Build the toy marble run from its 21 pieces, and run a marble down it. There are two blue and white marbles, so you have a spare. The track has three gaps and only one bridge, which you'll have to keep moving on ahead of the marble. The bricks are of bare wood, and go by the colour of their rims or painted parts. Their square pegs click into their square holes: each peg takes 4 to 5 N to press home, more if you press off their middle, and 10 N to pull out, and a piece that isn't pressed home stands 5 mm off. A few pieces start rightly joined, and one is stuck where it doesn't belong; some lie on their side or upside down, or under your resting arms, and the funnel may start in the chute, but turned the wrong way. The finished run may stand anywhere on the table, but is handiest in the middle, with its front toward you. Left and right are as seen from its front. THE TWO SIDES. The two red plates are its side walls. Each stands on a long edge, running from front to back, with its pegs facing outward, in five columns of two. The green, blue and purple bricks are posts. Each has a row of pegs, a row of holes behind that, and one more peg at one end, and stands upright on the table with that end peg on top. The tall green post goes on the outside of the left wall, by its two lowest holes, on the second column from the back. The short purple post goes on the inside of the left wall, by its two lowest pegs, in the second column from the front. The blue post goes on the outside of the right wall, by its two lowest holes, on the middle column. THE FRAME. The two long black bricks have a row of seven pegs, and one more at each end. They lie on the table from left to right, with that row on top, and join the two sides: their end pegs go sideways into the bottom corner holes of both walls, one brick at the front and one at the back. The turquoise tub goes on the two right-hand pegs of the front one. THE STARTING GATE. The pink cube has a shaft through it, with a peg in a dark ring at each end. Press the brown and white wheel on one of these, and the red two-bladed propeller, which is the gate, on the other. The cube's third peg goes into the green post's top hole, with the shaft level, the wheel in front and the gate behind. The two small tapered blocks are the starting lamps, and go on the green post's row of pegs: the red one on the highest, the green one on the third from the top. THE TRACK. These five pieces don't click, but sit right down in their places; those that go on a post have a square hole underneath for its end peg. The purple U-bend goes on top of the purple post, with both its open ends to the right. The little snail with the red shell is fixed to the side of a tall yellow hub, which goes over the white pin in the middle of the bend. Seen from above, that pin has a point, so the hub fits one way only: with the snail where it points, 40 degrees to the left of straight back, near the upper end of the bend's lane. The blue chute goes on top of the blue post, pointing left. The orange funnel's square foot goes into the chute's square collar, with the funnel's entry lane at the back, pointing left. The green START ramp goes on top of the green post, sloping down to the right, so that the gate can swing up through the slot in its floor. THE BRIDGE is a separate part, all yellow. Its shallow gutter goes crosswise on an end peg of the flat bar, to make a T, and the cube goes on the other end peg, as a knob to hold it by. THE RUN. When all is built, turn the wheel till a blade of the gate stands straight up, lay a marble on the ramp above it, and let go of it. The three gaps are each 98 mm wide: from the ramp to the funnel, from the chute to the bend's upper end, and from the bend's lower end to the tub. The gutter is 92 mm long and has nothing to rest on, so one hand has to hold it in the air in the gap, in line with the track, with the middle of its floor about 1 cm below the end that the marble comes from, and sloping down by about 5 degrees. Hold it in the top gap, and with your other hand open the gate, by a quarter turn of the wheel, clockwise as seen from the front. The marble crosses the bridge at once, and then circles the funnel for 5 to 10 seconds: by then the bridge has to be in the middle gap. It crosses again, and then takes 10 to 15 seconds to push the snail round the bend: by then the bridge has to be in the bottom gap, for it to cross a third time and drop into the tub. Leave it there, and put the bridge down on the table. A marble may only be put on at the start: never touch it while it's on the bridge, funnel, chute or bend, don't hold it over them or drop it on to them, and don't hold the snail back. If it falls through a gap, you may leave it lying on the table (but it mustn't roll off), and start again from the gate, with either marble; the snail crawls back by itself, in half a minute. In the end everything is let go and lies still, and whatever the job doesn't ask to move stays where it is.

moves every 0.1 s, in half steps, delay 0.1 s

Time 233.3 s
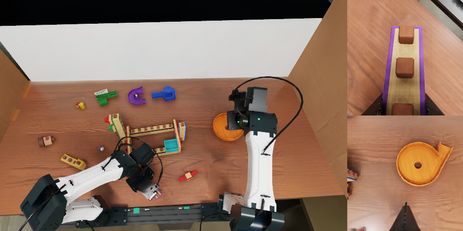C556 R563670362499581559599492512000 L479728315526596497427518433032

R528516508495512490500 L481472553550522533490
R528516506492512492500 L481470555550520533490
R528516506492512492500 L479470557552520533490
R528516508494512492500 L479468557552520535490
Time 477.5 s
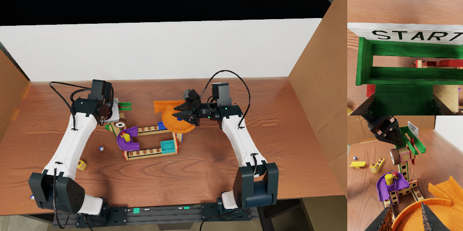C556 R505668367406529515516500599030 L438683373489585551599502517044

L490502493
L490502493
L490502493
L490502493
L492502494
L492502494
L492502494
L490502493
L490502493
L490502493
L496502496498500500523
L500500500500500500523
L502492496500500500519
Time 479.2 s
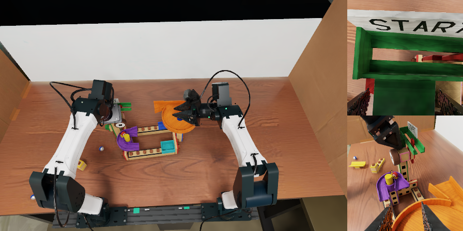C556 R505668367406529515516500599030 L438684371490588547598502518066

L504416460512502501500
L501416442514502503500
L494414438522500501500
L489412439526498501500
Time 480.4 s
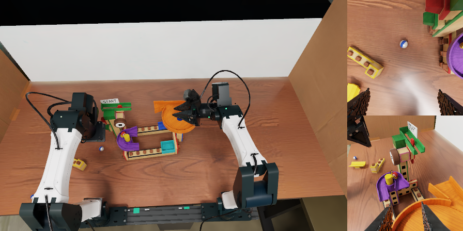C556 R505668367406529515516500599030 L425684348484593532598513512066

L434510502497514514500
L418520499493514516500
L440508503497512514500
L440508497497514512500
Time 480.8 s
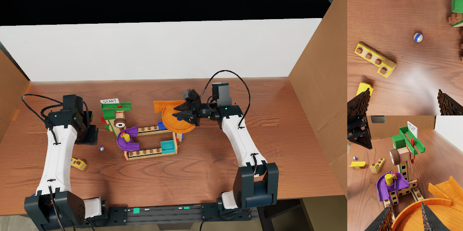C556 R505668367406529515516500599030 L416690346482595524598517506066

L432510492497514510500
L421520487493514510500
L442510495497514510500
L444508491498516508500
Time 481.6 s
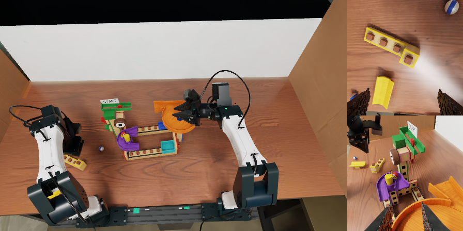C556 R505668367406529515516500599030 L399703338485598510599515495066

L443514475500516504500
L432524462496516504500
L447512477498516506500
L451512473500518504500
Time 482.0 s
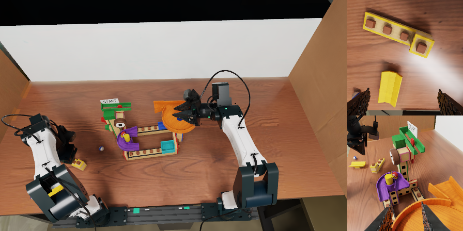C556 R505668367406529515516500599030 L392709332489599504599511489066

L448516467500516502500
L441526453498516500500
L454512471502516504500
L458512468504518502500
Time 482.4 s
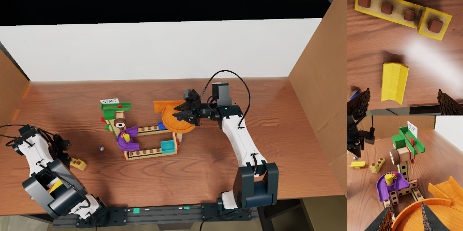C556 R505668367406529515516500599030 L387715325495600500599505484066

L456514461504516502500
L454520455502514500500
L460516462504516502500
L466510470506516504500
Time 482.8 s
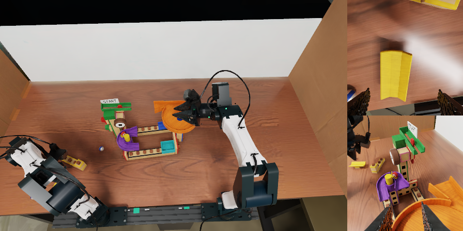C556 R505668367406529515516500599030 L384720317501600498598499480066

L469506476506514506500
L469504480506512506500
L471498488506508508500
L470498494505506510500
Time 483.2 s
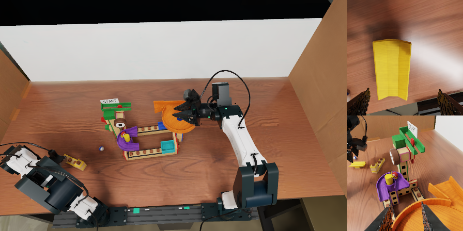C556 R505668367406529515516500599030 L383724312505600497597495475066

L472500498505504510500
L474502497505502510500
L474502497505502510500
L472502496505502510500
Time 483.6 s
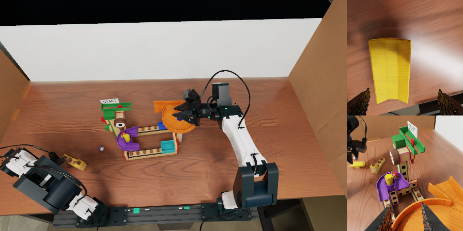C556 R505668367406529515516500599030 L382726311506600497596494473066

L472498498505502510500
L474494501505500512500
L474488503505500512500
L474486503505500512500
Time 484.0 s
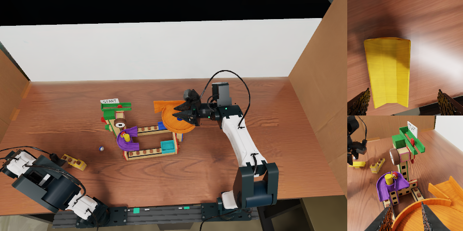C556 R505668367406529515516500599030 L382728310506600497596493472066

L472484502505500512500
L472484502505500512500
L472484502505500512500
L472484502505500512500
L472484502505500512500
L474484504505500512500
L480484505505500510500
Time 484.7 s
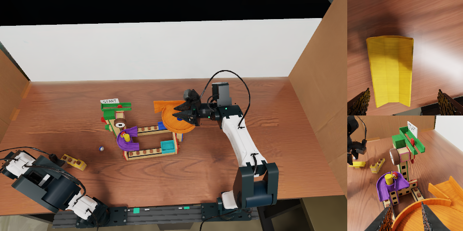C556 R505668367406529515516500599030 L381729310506600498596494472066

L482484505503500510500
L484484505503500510500
L484486505504500508500
L486486505504500508500
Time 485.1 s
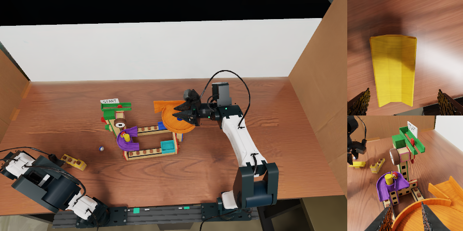C556 R505668367406529515516500599030 L381729310505600498596495472066

L486486505504500508500
L486484505504498508500
L486486505504498508500
L486486505504498508500
L486486505504498508500
L486486505504498508500
L486484505504498508500
L488486503504498508500
L490488503502498506500
L492492504
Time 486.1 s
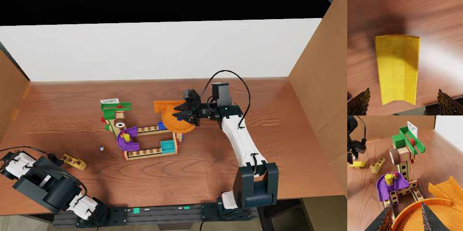C556 R505668367406529515516500599030 L380728310503600499596497472066

L492494502
L492492502
L492492502
L492492502
L492494502
L492494502
L494494502
L494494502
L494494502
L494496502
L496496502
L496496500
L496496500
L496496500
L498496500
hold
L498506500
L496514500
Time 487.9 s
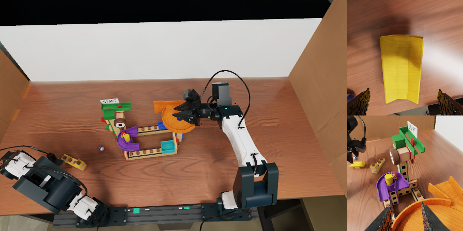C556 R505668367406529515516500599030 L379727311502600500596499472066

L498530500
L504544496
L515556491496498494500
L521560487494498492500
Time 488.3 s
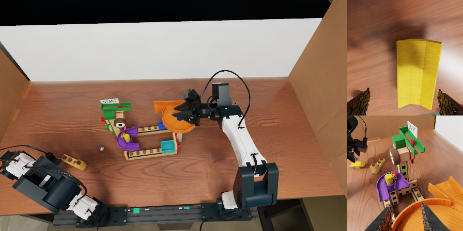C556 R505668367406529515516500599030 L376729312496600503596504472066

L521552487494498492500
L521544489494498492500
L521536489494498492500
L521530489494498492500
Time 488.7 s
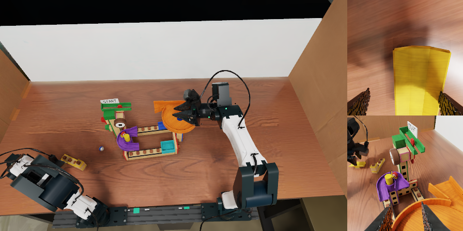C556 R505668367406529515516500599030 L376734312496600503596505472066

L521528487495498490500
L521528487495498490500
L521528489495498490500
L521528489495498490500
L521528489494498492500
L521528489494498492500
L521528487495498490500
L521528487495498490500
L521528489494498492500
L521528489494498492500
L521528487495498490500
L521528487495498490500
L521528489495498490500
L521528489495498490500
L521528489494498492500
L521528489494498492500
L521528487495498490500
L521528487495498490500
L521528489495498490500
L521528489495498490500
L521528489494498492500
L521528489494498492500
L521528487495498490500
L521528487495498490500
L521528489495498490500
L521528489495498490500
L521528489495498490500
L521528489494498492500
L521528489495498490500
L521526487495498490500
L521526489494498492500
L514510493496498494515
L506496496498500496515
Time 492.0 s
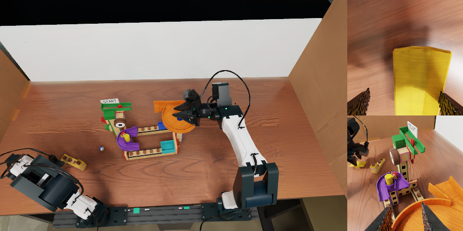C556 R505668367406529515516500599030 L376734312496600503596505472070

L512494493496498494507
L517494491494498494500
L510498493496498496500
L504502496
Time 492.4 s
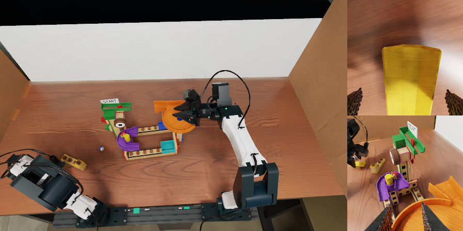C556 R505668367406529515516500599030 L378735311499600501596502472080

L502506498
L504510496
L506514496
L508518494
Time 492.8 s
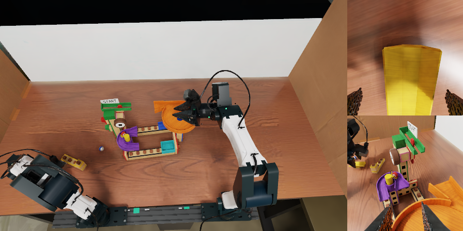C556 R505668367406529515516500599030 L377735312498600502596502472080

L510522493
L512522493496500496500
L512516493496498496500
L512512493496498496500
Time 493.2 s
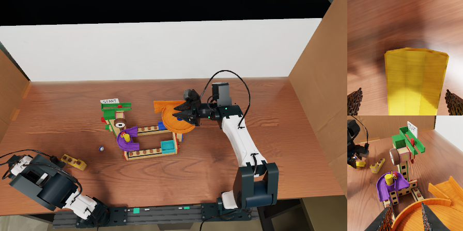C556 R505668367406529515516500599030 L377736312498600502596503472080

L510510493
L512510493
L512510493
L510510493
L510510493
L510510495
L510510495
L510510493
L510510493
L510510495
L510510495
L512506493498500496486
L514504493498500496486
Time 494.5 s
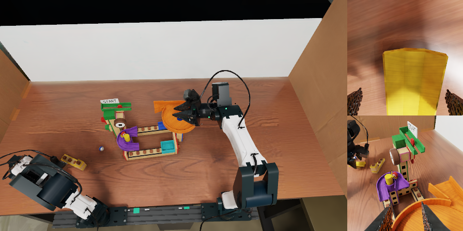C556 R505668367406529515516500599030 L377737312498600502596502473077

L514504495498500496493
L512504495
L512504495
L512504495
L512504495
L512504495
L512504495
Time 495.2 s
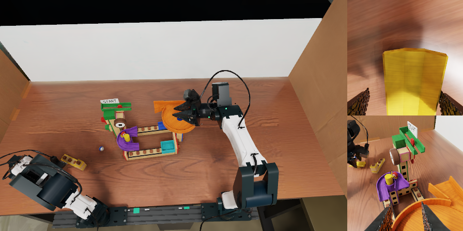C556 R505668367406529515516500599030 L377737312498600502596502473067

L508502496
L504500498
hold
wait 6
L502500500500500500460
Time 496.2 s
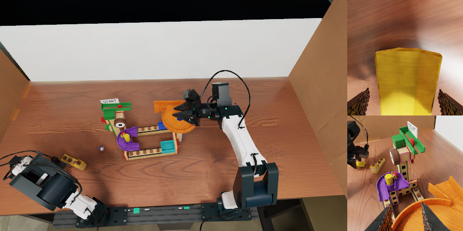C556 R505668367406529515516500599030 L378737311499600501596501473067

L502500500500500500460
L500498502500500502460
L498498502500500502460
L498498502500500502460
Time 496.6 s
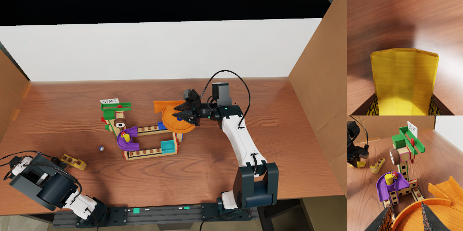C556 R505668367406529515516500599030 L379737311500600501596501473043

L498498502500500502460
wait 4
L500490500
L500482500
L498470500
L492462504
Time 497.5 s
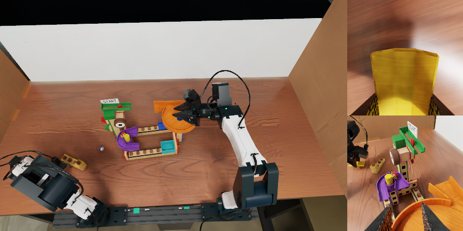C556 R505668367406529515516500599030 L380736310501600501596500473043

L481450523502502504490
L474444541504504508490
L470454568504506508490
L473466583502508506490
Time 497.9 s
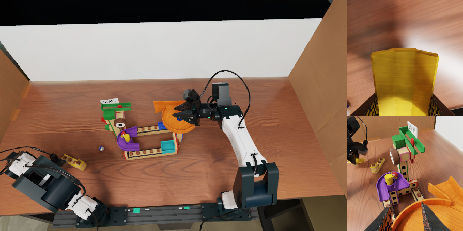C556 R505668367406529515516500599030 L380730313501600500596499472043

L475478579500506504490
L482490577498504502490
L481492581498504502490
L481494579498504502490
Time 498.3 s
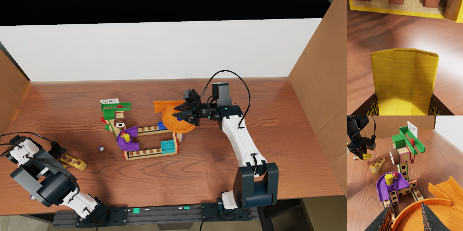C556 R505668367406529515516500599030 L378726326499600501594501467043

L482494577498504504490
L482496569498504504490
L482496563
L486498539
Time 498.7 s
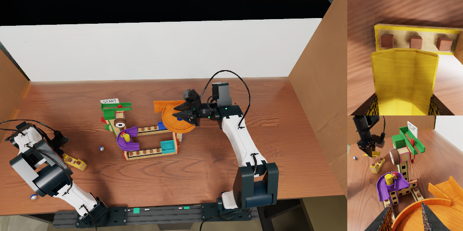C556 R505668367406529515516500599030 L376725338499600501593501463043

L488500535496502502490
L488502535
L486504539
L488506533498504502490
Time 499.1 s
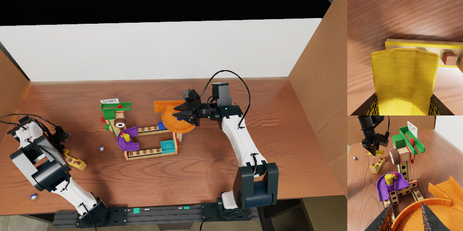C556 R505668367406529515516500599030 L376725343499600501593501463043

L489504525
L489508521
L489514517
L491518518
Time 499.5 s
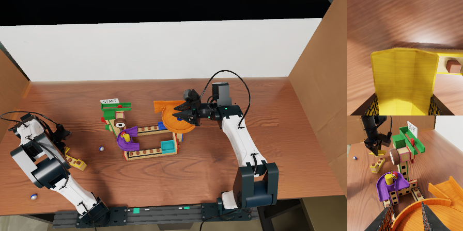C556 R505668367406529515516500599030 L375726345499600500592501462043

L491518516
L491516516
L491512514
L491510512
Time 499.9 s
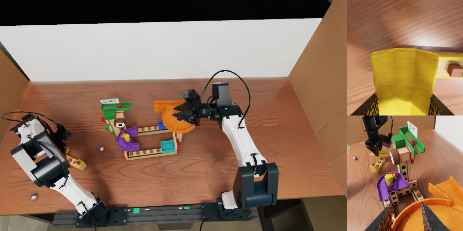C556 R505668367406529515516500599030 L375727346500600500592500462043

L491510512
L491510512
L491510512
L491510512
L491506510
L492498508
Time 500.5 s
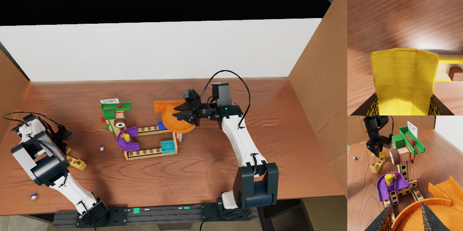C556 R505668367406529515516500599030 L375729346500600499592499461043

L494496506
L494496506
L496496506
L496496506
L496498504
L496498504
L496498504
L496498504
L496498504
L496498504
L498498504
hold
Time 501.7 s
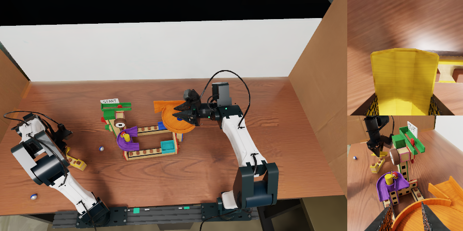C556 R505668367406529515516500599030 L374728347499600499592500461043

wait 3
L500504500
L502506500498502500490
L502508500
L504510500
L502510500
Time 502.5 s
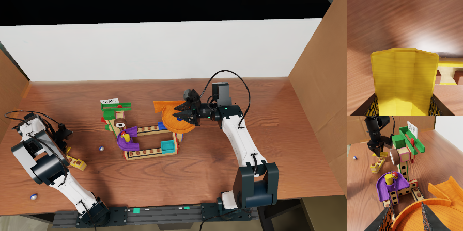C556 R505668367406529515516500599030 L374729347499600499592501461043

L502510498
L504510494
L504508494
L506506492
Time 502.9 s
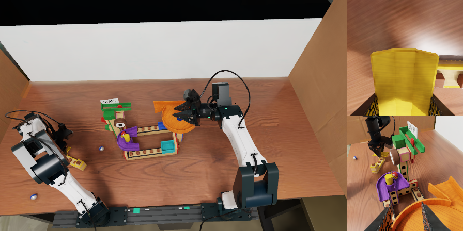C556 R505668367406529515516500599030 L374729348498600500592502460043

L506506492
L506506492
L506506492
L506506492
L506506492
L506506492
L506506494
L504504496
hold
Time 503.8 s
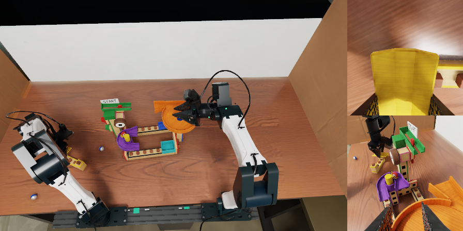C556 R505668367406529515516500599030 L374730348499600499592501460043

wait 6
L500504500498500500490
L500506498
L500508498496500498490
L502512498
L502512498
L500510498496500498490
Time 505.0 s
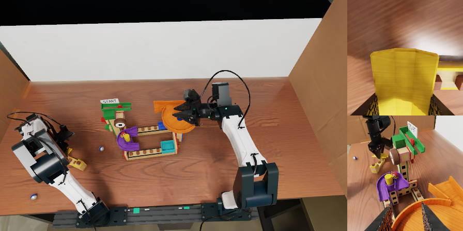C556 R505668367406529515516500599030 L375731347500600497592499460043

L500508498
L500506500
hold
hold
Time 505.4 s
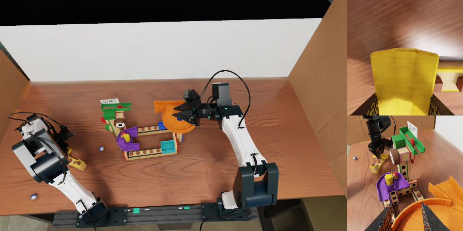C556 R505668367406529515516500599030 L375732347500600497592499460043

hold
hold
hold
hold
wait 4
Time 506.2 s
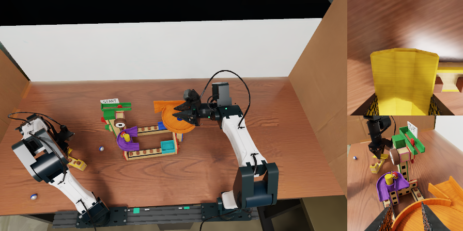C556 R505668367406529515516500599030 L375732347500600496592498461043

L504512496
L506522494502500500490
L511526491500498498490
L513528487
L515534483494500494490
L519540481492500492490
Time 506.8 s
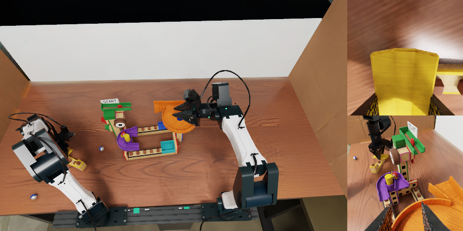C556 R505668367406529515516500599030 L375733347499600497592499461043

L517538481492500492490
L517538481492498492490
L515530485494500494490
L511522489496500496490
L506516492498500498490
L504510494500500500490
L502508494
L502506496
L502506496
L502508496
L502506496
L502508496
L502506496
L502506496
L502508496
L502508496
L502506496
L502506496
L502508496
L502506496
L502506496
L502500498
L500492500
L500488500
L500484502
L498478502
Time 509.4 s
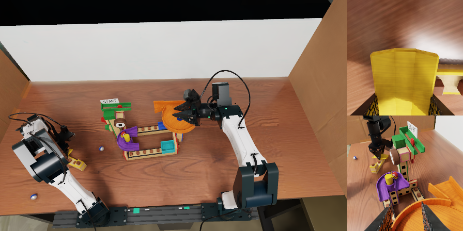C556 R505668367406529515516500599030 L375733347499600497592499461043

L498472502
L498476502
L498480502
L496480506
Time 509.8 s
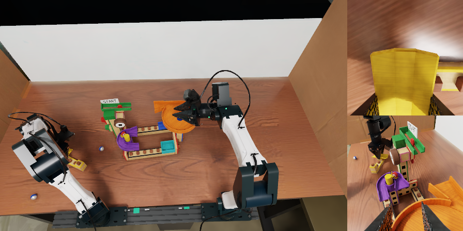C556 R505668367406529515516500599030 L375732347500600496592498460043

L496480504
L496480506
L496480504
L496480504
L496480504
L496480504
L496480504
L496480506
L496482506
L496484506
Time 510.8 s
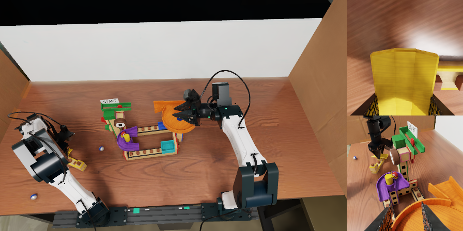C556 R505668367406529515516500599030 L375731347500600495592498460043

L496484506
L496484504
L496484504
L496486506
L496486506
L496484506
L496484506
L496486504
L496486504
L498486502506500504490
L500484502506500504490
L502484498506500504490
L504484496506500504490
L506488496506502502490
L506494494
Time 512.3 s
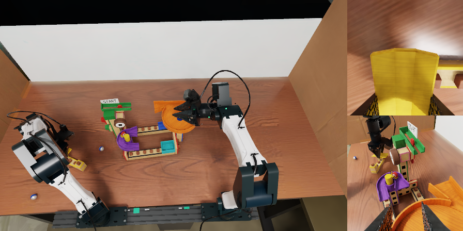C556 R505668367406529515516500599030 L375730347500600496592499460043

L506500494
L504502496
L504500496
L504500496
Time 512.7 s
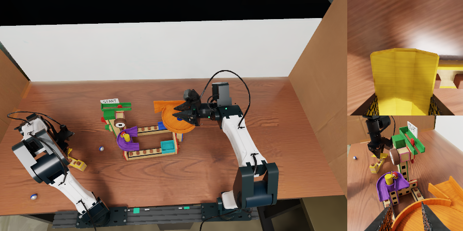C556 R505668367406529515516500599030 L375731347499600497592499460043

L504498496
L504498496
L506498496
L506498496
L504498496
L504498496
L504498496
L504498496
L506498496
L504496496
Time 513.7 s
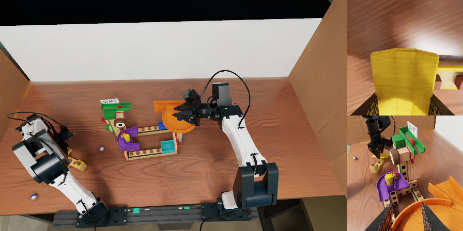C556 R505668367406529515516500599030 L375731347499600497592499460043

L502494498
L502496500
L502496500
L502496500
L502496500
L502496500
hold
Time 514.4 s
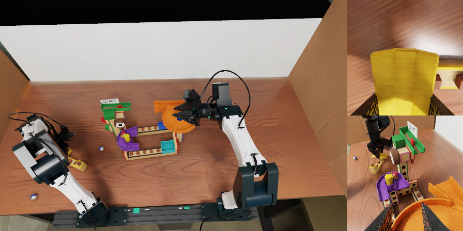C556 R505668367406529515516500599030 L376731346499600497591500460043

hold
hold
hold
hold
